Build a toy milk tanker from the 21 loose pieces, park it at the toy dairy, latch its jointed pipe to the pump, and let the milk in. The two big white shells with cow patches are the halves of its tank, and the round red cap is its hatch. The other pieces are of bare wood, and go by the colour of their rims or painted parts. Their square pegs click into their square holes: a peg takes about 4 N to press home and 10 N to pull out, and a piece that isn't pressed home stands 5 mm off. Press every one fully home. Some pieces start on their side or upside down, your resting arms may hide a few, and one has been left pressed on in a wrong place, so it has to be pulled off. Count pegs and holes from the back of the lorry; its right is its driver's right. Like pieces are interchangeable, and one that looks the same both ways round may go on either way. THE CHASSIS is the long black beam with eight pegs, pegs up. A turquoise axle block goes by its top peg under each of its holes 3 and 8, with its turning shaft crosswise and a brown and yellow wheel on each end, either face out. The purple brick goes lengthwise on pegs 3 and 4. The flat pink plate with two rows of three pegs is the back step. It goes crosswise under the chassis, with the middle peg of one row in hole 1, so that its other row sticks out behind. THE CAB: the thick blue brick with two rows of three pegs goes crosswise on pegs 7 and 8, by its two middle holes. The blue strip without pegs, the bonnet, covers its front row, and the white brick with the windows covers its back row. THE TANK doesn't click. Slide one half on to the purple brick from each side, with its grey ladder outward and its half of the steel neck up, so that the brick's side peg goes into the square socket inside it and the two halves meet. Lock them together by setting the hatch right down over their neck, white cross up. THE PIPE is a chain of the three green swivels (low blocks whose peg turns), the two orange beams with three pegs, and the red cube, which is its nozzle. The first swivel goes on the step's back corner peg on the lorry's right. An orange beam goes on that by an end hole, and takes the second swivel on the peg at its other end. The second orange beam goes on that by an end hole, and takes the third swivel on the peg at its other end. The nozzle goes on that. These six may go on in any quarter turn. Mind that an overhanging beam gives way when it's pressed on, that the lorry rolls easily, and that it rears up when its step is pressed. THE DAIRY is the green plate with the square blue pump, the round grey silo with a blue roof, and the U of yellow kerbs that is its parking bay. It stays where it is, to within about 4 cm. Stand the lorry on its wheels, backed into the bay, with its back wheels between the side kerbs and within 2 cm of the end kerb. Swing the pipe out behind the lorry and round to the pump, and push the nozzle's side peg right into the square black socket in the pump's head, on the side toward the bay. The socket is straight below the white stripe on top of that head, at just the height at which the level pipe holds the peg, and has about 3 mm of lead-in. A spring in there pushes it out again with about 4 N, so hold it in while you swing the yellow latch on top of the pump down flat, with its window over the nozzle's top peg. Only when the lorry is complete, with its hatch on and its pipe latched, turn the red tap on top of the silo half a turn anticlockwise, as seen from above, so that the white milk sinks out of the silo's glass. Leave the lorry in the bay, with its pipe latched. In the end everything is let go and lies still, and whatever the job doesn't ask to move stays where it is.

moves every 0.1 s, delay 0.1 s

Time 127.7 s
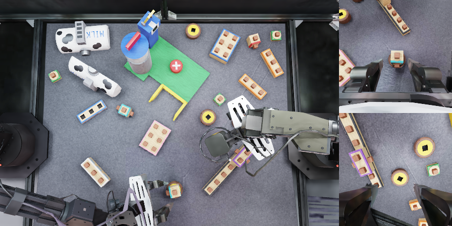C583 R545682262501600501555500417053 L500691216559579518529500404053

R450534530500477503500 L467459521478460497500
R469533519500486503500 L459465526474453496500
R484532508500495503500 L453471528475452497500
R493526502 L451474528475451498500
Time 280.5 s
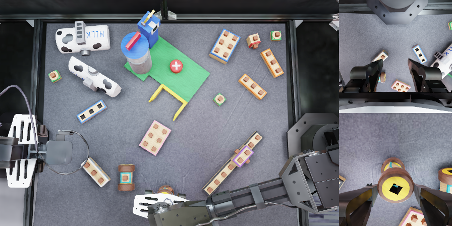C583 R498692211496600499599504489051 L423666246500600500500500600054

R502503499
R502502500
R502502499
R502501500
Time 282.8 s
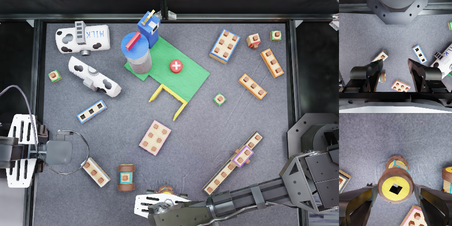C583 R500691211499600499599501489051 L423666246500600500500500600054

R498494499
R497492499
R496491498
R498492500
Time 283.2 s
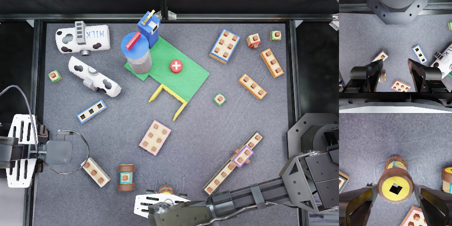C583 R500691211499600499599501489051 L423666246500600500500500600054

R498492500
R498491500
R498491499
R498492499
R498491499
R497491499
R497491499
R498491500
R498491499
R498490499
R497492498
R498492499
R497492499
R498492499
R498491499
R496493499
R495495500
R496495499
R496494498
R496493499
R496494499
R496494499
R496494499
R496494499
R498495499
R497494499
R496495499
R496494499
R497495499
R497494499
R496494500
R496496500
R496496499
R496498498
R496498499
R496500499
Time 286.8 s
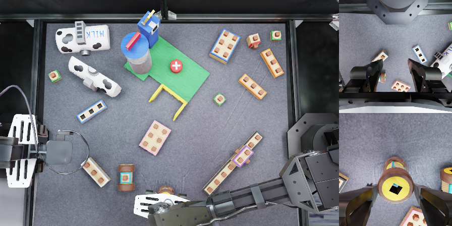C583 R499691211498600499599502489051 L423666246500600500500500600054

R497502500
R497503499
R498503500
R498502501
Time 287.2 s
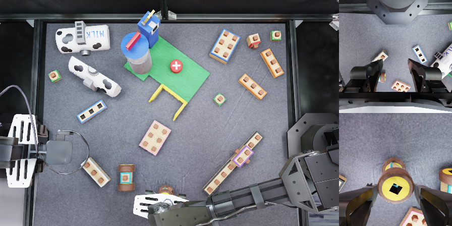C583 R498692210497600499599503489051 L423666246500600500500500600054

hold
hold
hold
hold
hold
hold
hold
hold
R499498500
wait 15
R500500500
R501500501
R501501501
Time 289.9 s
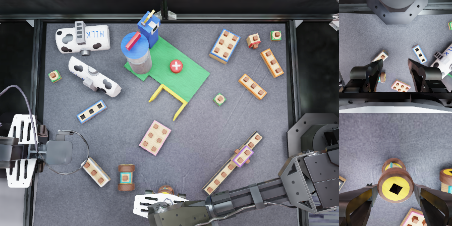C583 R498692210497600499599503489051 L423666246500600500500500600054

R502503502
R502503502
R502503502
R503504502
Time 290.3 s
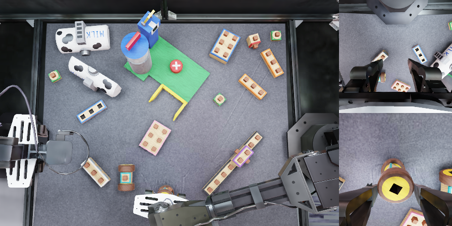C583 R498693210496600499599504489051 L423666246500600500500500600054

R503503501
R503503502
R503503501
R502503502
R502503501
R503504501
R503503502
R503503502
R502503501
R502503502
R503503502
R502504502
R502502501
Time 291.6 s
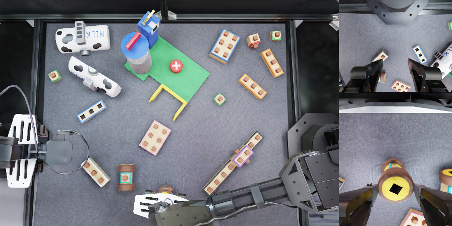C583 R498693210496600498599504489051 L423666246500600500500500600054

R501503501
R503504501
R502504502
R503504501
R502502501
R503504502
R502504502
R502503501
R503504502
R502503501
R503502501
R503504502
R503504502
R502503502
R502504503
R502503501
R502503502
R502502501
R503504502
R503504502
R502503502
R502502501
R503503501
R503499501
R502494502
R501490501
R501487500
R498484500
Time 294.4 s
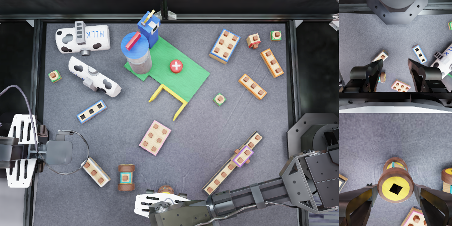C583 R499692211498600499599502489051 L423666246500600500500500600054

R497481499
R498486500
R498492499
R499496499
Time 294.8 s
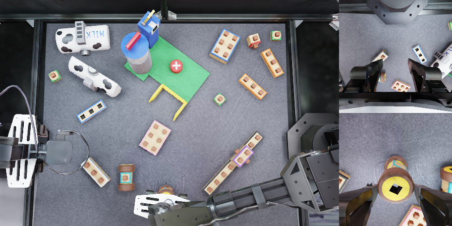C583 R499690211498600499599502489051 L423666246500600500500500600054

R500499501
R502500501
R501497500
R500496501
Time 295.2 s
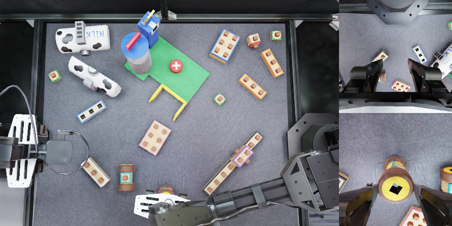C583 R499691211498600499599502489051 L423666246500600500500500600054

R501495500
R501496501
R500496501
R500496501
R500496501
R501496501
R500494501
R500496501
R500495501
R499495501
R500496501
R500497500
R500499501
R500500501
R499500500
R500501500
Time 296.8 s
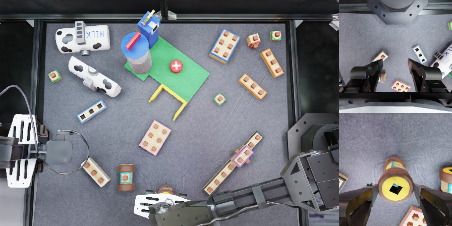C583 R499691211497600499599503489051 L423666246500600500500500600054

R500502501
R502505502
R501505502
R501503501
